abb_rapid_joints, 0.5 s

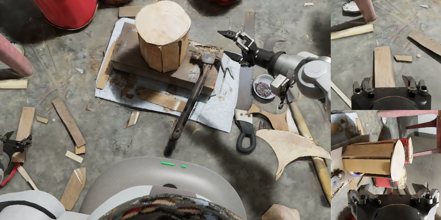R joints 12 38 -72 84 -25 23 6, 575 -54 378, 38 82 -42, 18 38 91, 95. L joints 104 -30 -15 -73 -64 -10 -2, 193 605 53, 56 16 -82, 10 -99 -13, 68. Camera 118 19 1265, 23 5 -97, 22 -98 0
T_ROB_R: MoveAbsJ [12.4,38.4,-71.7,84.1,-24.9,23.5,5.7], vmax, fine, tool0;
T_ROB_R: g_MoveTo 95.2;
T_ROB_L: MoveAbsJ [103.6,-29.8,-14.5,-72.8,-63.6,-9.9,-1.8], vmax, fine, tool0;
T_ROB_L: g_MoveTo 67.6;

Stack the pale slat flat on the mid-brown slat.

T_ROB_R: g_MoveTo 96.2;
T_ROB_L: MoveAbsJ [104.2,-30.1,-15.2,-72.6,-64.8,-9.8,-2.7], vmax, fine, tool0;
T_ROB_L: g_MoveTo 68.4;
